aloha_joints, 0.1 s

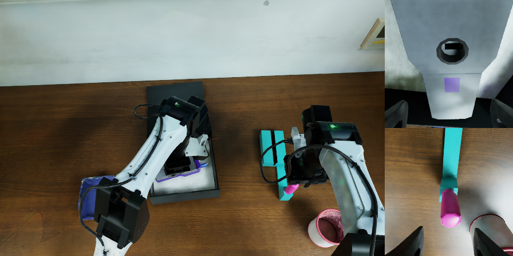R joints -5 101 84 -74 0 -5, 323 -278 148, 0 0 -100, 1 -100 0, 42. L joints -30 143 138 -95 -10 43, 398 62 98, -8 24 -97, -96 -27 2, 67. Camera 60 -7 941, 47 0 -88, -3 -100 -1
[-0.524, 2.499, 2.405, -1.662, -0.172, 0.757, 0.65, -0.086, 1.762, 1.470, -1.288, -0.001, -0.094, 0.41]

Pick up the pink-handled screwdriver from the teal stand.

[-0.524, 2.499, 2.405, -1.662, -0.172, 0.757, 0.64, -0.108, 1.767, 1.423, -1.254, -0.027, -0.109, 0.41]
